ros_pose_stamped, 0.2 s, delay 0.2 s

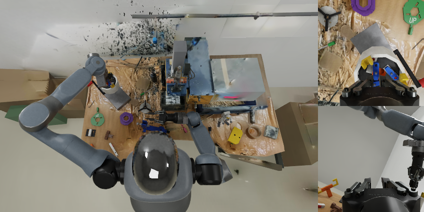R 320 73 241, 3 99 17, 90 -10 43, 24. L 559 319 248, 25 6 -97, -21 98 1, 13. Camera -16 -15 1283, 36 1 -93, -1 -100 -1
right_pose: {position: {x: 0.3198, y: 0.0727, z: 0.2411}, orientation: {x: -0.351, y: -0.543, z: -0.652, w: 0.397}}
right_gripper: {position: 0.0244}
left_pose: {position: {x: 0.5593, y: 0.3190, z: 0.2480}, orientation: {x: -0.105, y: 0.986, z: 0.017, w: 0.129}}
left_gripper: {position: 0.0130}

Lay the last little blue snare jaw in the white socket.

right_pose: {position: {x: 0.3198, y: 0.0725, z: 0.2411}, orientation: {x: -0.351, y: -0.543, z: -0.651, w: 0.398}}
right_gripper: {position: 0.0252}
left_pose: {position: {x: 0.5548, y: 0.3155, z: 0.2412}, orientation: {x: -0.105, y: 0.986, z: 0.017, w: 0.127}}
left_gripper: {position: 0.0000}
